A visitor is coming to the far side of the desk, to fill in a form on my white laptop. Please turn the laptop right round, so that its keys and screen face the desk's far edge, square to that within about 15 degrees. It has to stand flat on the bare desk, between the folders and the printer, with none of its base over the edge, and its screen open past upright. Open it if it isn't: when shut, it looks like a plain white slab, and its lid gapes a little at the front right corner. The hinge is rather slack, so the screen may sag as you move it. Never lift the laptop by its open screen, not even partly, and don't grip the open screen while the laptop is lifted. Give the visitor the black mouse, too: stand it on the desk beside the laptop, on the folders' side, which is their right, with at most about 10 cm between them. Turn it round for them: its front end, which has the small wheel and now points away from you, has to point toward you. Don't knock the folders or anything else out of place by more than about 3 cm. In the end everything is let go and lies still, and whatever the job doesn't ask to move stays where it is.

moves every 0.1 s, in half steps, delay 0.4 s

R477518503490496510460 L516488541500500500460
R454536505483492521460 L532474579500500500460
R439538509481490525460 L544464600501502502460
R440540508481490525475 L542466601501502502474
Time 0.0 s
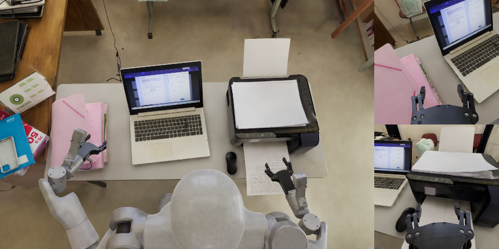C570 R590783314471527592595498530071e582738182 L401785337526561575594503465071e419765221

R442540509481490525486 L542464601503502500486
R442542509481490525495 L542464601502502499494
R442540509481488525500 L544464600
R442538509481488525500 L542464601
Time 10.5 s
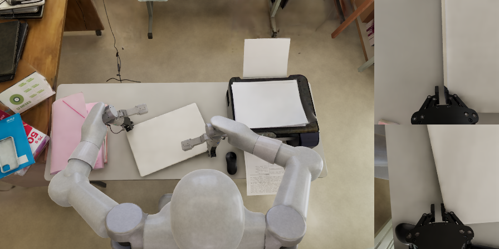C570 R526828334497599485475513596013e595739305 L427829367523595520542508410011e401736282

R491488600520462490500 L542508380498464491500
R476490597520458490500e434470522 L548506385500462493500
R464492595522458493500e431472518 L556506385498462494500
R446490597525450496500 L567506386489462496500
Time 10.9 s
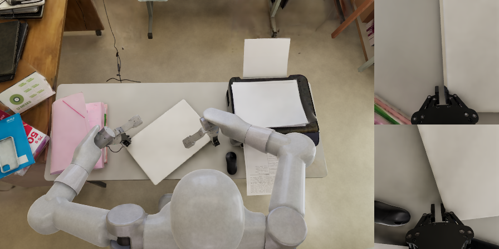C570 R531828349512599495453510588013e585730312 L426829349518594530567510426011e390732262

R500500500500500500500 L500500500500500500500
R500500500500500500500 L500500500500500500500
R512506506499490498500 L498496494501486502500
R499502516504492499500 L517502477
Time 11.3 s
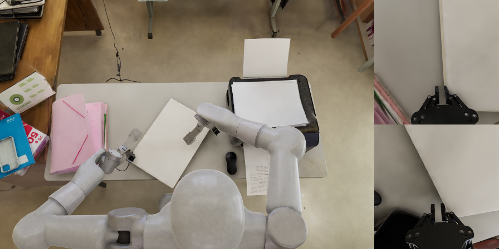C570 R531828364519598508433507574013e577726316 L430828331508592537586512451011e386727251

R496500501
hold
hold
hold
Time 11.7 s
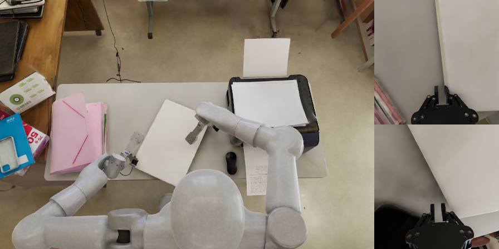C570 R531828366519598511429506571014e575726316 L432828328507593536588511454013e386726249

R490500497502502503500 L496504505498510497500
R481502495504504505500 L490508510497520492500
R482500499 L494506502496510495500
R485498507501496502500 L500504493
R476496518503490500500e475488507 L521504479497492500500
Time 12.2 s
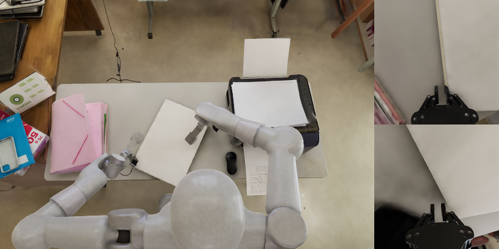C570 R531828367518598512429505571014e575726316 L432828328508593536587511453013e386726249

R468496527506486501500e462486506 L533506467496488501500
R462494539510480500500 L535506461496486501500
R455494547512476503500 L540504454493484498500
R500500500500500500500 L500500500500500500500
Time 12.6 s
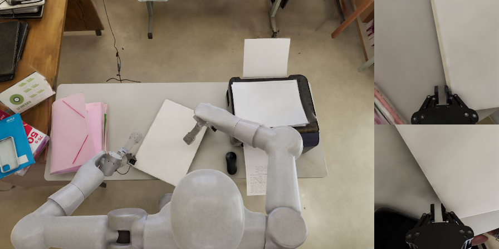C570 R529828367518598513429504571014e574726316 L431829328512593534585508449013e386726250

R500500500500500500500 L500500500500500500500
R502500493 L497498500501494502500
R498500491 L507500492
R501500494
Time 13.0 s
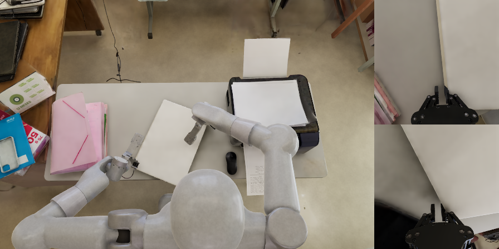C570 R528828370519597515423505564013e571725316 L432829324505594535590511458013e386727249

hold
hold
hold
hold
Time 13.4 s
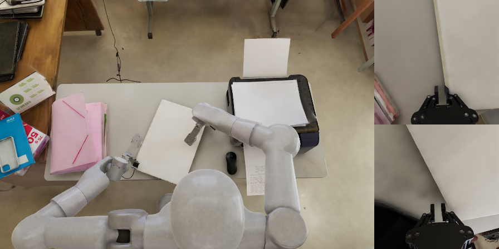C570 R528828369519597516423505564014e572724316 L432829324504594535590512459013e386726249

R497500502501504504500 L499502508498508494500
R494498505503508508500 L498504517497516490500
R492498506502504506500 L499502508498508494500
R489500506501498502500 L503502498
R481500515502492499500 L519504483498494501500
R470498520504488499500 L531506471496490501500
R468498527506484501500 L536504465494488499500
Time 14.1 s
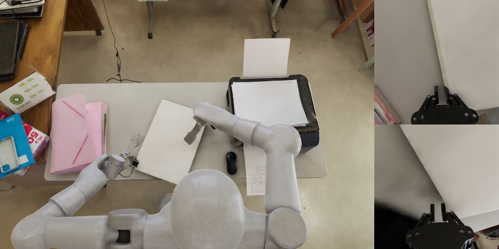C570 R528828370517597517425501566014e573724316 L433829326510594534588507453013e386726249

R462498529507478502500 L542504456490486497500
R455498534510472503500 L551504448489482496500
R449498536512470503500 L559504445489480496500
R437496540514464505500 L568504441490478493500
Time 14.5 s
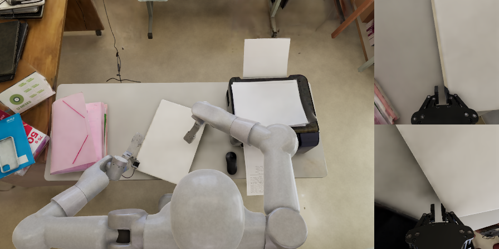C570 R526828373517597519422502562013e570725317 L433829324505594535590511459013e386727249

R427496540514460505500 L574502439488474491500
R416496539515456506500 L580498437487470490500
R405498534515454506500 L581496438487468490500
R410500523512460506500 L572494453490474490500
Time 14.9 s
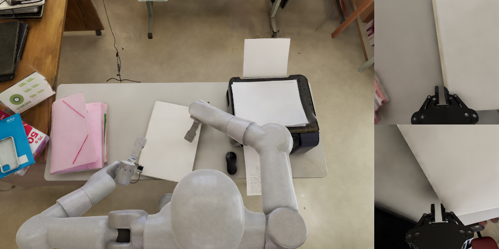C570 R521828381514595529412499547013e565725317 L437829317496595531596513473012e388731248

R414502513508466507500e467524490 L565492463491478492500
R427502500505472506500e480524490 L552490476494484492500
R437506490502482509500 L545490480496490491500
R474494492498488507500 L509488483500496493500
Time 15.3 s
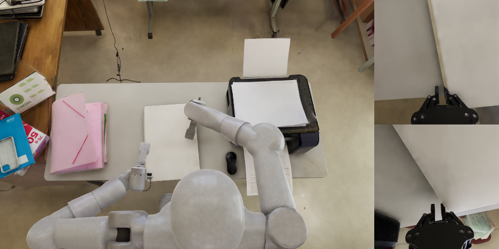C570 R510827391503591542402494520013e559726316 L446829306491597522599510496011e391740248

R508482497496492505500 L479484483e468440501
R527470462489510508500 L463472531507514502500e471442517
R537464429483528511500 L455466577510526510500
R535470408480532513500e600494499 L464472605514530509500
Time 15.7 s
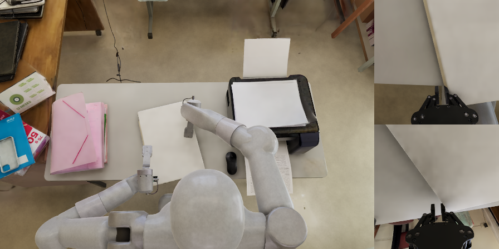C570 R502826395495589546400492504013e557728315 L452828300491598517599508507012e394744248

R534480399480532513500e596510490 L461480610516530511500
R532496387477532513500 L462488609516528511500
R533500385477532513500 L468490610516528511500
R527500387477532513500 L472492609514530509500
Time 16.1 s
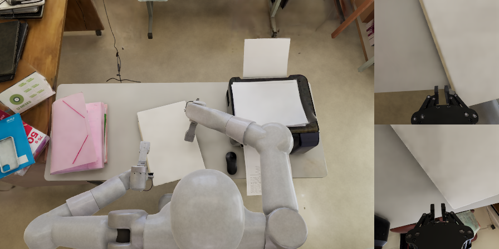C570 R506821385494592539402487515014e568724317 L447823308493597523599509494013e390736250

R521502386477532513500 L475494609514530509500
R510504384477532513500 L484496608504532509500
R503508382477532513500 L494498608494534509500e522500581
R495508381478532511500 L502494614489534508500e530486605
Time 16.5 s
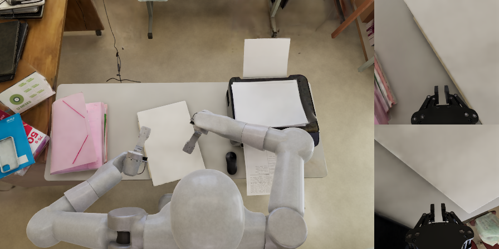C570 R512819363493596526410482540014e585726314 L440821330492593535595518474013e391737256

R494510379477530510500 L503492616486536511500
R491510379476530511500 L510490618486536511500
R492510380477532513500 L510490616486534511500
R491508379477532513500 L510488618487534512500
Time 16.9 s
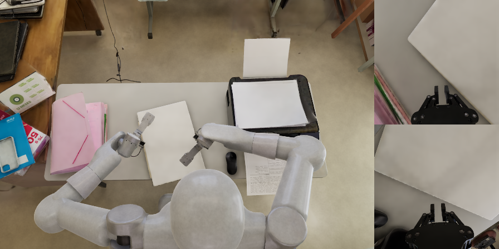C570 R514819340489598514424483563014e594730309 L437821351496593537584523451013e394737268

R491510376477530513500 L508488617487536512500
R491510379477530513500 L510488616487536512500
R491510376474532512500 L505490609488534511500
R496506422483520508500 L503490570494520509500
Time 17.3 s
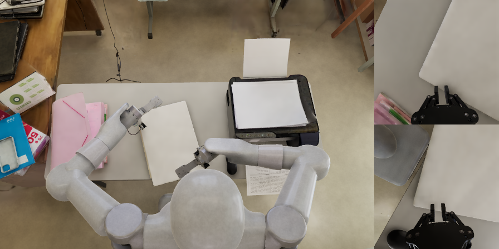C570 R512820317483598502443488581014e600737303 L440821372498597526567521428013e405731291

R499504466492506503500 L496494528498506507500
L495498504
hold
hold
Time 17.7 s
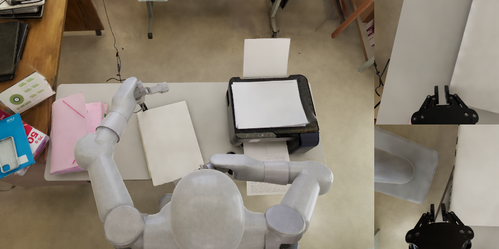C570 R510821296474596493462497592014e605746293 L442820393497598518545517413013e427725310

hold
hold
hold
hold
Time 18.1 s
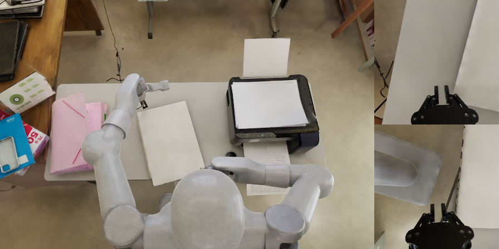C570 R510822294473596491463498593014e606748291 L442820395496598517544517412013e432725312

hold
R502518509502498499500 L500518500503498500500
R505536519 L500534497
R507548525500498497500 L504546492502496499500
R508548524499496496500 L508544494
R501528522 L512528486
R497510522 L513512480
R499498521 L505502481499498498500
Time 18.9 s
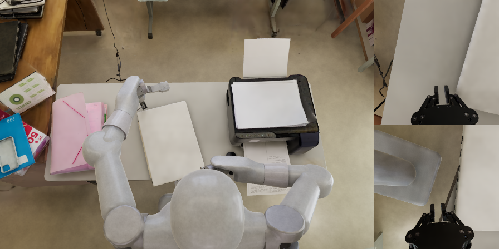C570 R510826296474596492462498593014e606749291 L441824395494598519545519413013e432727311

R503496520502496499500 L499500483499496498500
R509492528500492497500 L495500476498492497500
R513492538501492494500 L492502463494490495500
R522494541504490492500 L486508455488488491500
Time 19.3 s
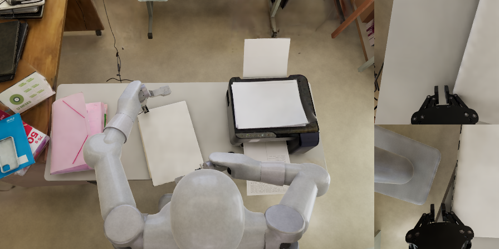C570 R511831300475596491461499592014e604749293 L442828392494598519545519413013e431729310

R526496551506488491500 L482512453486488488500
R534496565509484488500 L476512445483484485500
R537494575512482489500 L473514438482480483500
R538492589514482489500 L474514429488478484500
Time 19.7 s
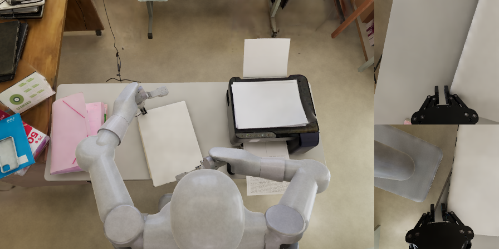C570 R513830302478597487455502589014e603746295 L439827389494598518550519416012e425728308

R538492597516480488500 L479512423493478485500
R534492600518480487500 L485510418495478484500
R530490598519478488500 L491510416496478485500
R500500500500500500500 L500500500500500500500
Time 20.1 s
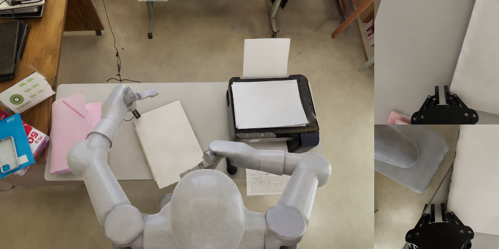C570 R520830308488598484444506583013e602741300 L431827382500599512562509422011e418727304

R500500500 L500500500500500500500
R502498509 L529486528510500500500
R500498507 L504498492
R500498507
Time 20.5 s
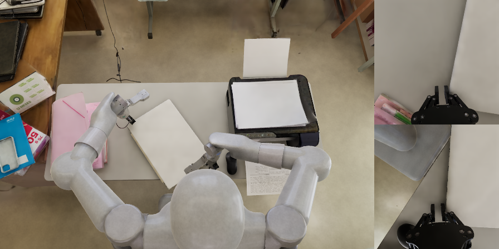C570 R525829317495599487437507577013e601736303 L424828373503599512571507430012e408728296

R500498507
R500498507
R499500506
R499500506
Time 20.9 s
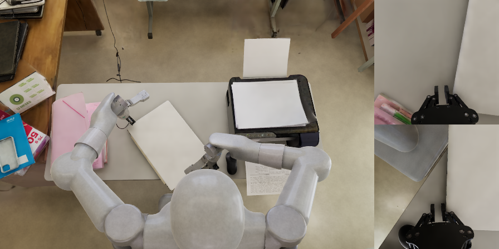C570 R525830316495599486437508577014e601737303 L426827374502599514571508430013e408728296

R496504498507506502500 L505508494493506498500
R493510490512510503500 L509516488486512495500
R493506498510504503500 L506512488492506496500
R494498505503496500500 L502504489
R495492524502494499500e484474522 L501502474500496497500
R493486540503492498500e477466530 L505502464499492496500
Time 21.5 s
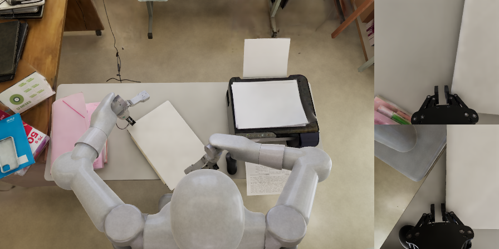C570 R525830316494599489439505579013e601737303 L427828373505599511570504428013e408728296

R501486557508488494500 L502504453498488494500
R506490561511486494500 L502506450497488490500
R508492567514484495500 L502508440498486487500
R509490574514482495500 L502506433499484488500
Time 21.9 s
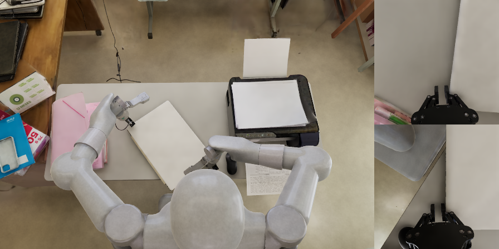C570 R525830317495599490438505578013e600735304 L426828371505599511570505429013e407728295

R507490582515478493500e471458527 L506506422499480488500
R507490588515474493500e466456528 L513504418500476490500
R503488593516470495500 L519506410500476490500
R497488592516468498500 L527504409500476490500
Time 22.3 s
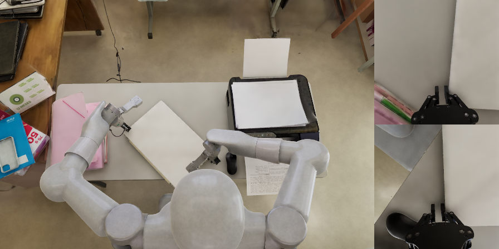C570 R528830326502600493430506571012e597731308 L421828364506599515578504438012e399728286

R490490583514468499500 L535504411498476491500
R486490581514468499500 L541504411500476493500
R481492577514468499500 L549502412501476492500
R477492575514466502500 L556502412501476492500
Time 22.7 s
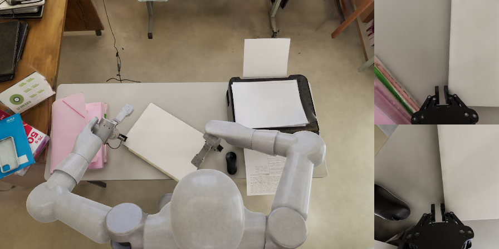C570 R532829341508600502418505557012e591725312 L417827351505598520589505455011e391727271

R469494571512466503500 L565502413501476492500
R500500500500500500500 L500500500500500500500
R500500500500500500500 L500500500500500500500
R501506482497488500500 L498496511506490501500
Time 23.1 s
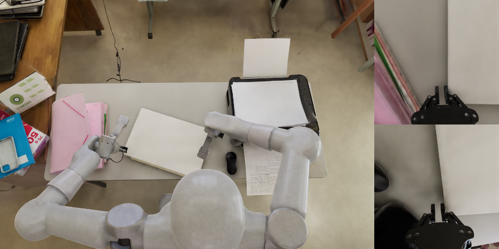C570 R533828357510599512408504540012e587722314 L418826336500597525597507475011e387724260

R508508494499494498500 L506502491
R509508476
R507508480
R507508482
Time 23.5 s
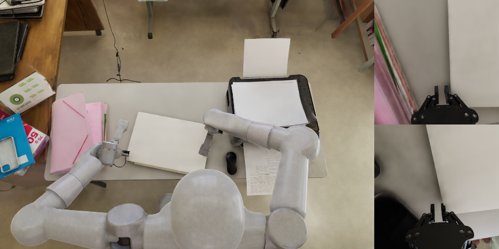C570 R532827361508598516405502533014e586721315 L420826332498596527598507482013e386723257

R505508486
R506508488
R508522458493506500500 L506508511494514495500
R510534427490512503500 L510516520490526490500
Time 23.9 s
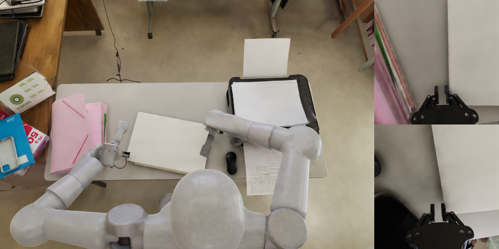C570 R532827361508598516405502531014e587721314 L420826332498596527598507483013e386723256

R504530439490506503500 L511510514494514492500
R499514478494498499500 L512502499498500497500
R485496514502494499500 L522500483500494500500
R474492522503492500500 L533500475502492499500
R477494533504486499500 L537498462499490496500
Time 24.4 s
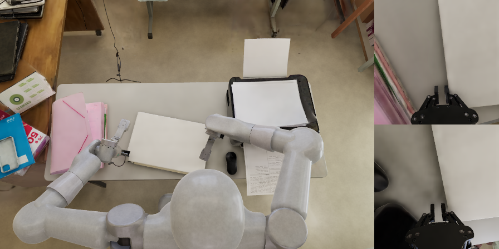C570 R533830354507599513407502535014e589722314 L421828334504597523596503473013e387724258

R482496539506484501500 L540498454498490494500
R475494549508480504500 L549498445500486493500
R468492557509476506500 L556498438500484493500
R463490551506478505500 L560498440497484492500
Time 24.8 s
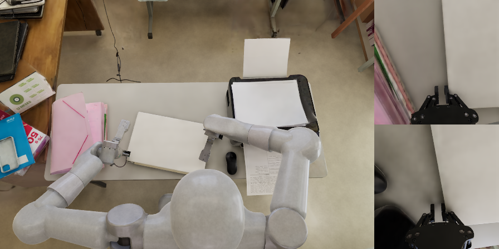C570 R532830355508599513405503531014e587723314 L421827333500597525598506479012e386724257

R462490539502480506500 L560496447496486491500
R463492528502482506500 L557496459497492490500
R465494519500486507500 L553496470498494491500
R489492508499492506500 L522494476498498491500
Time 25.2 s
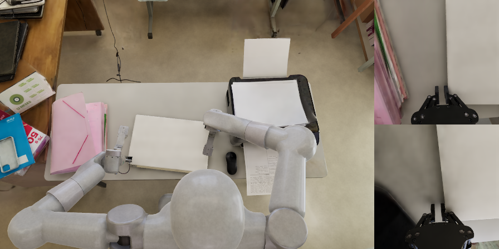C570 R531830366507598519402503518013e583722315 L423826325495596527599508493011e385721254

R515488503499496506500 L495492481497504490500
R514472499 L493476485498504494500
R510460500 L494462492
R500472500 L498472501
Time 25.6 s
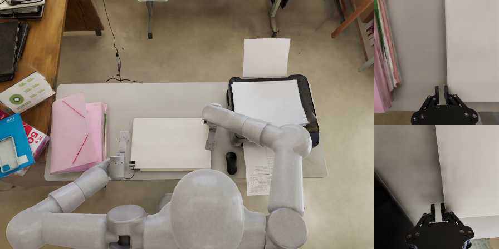C570 R530829372505598520400503509013e580722316 L427825319493596527600507502011e385720252

R500490500 L498490504
R502500496
R501502494
R501502494
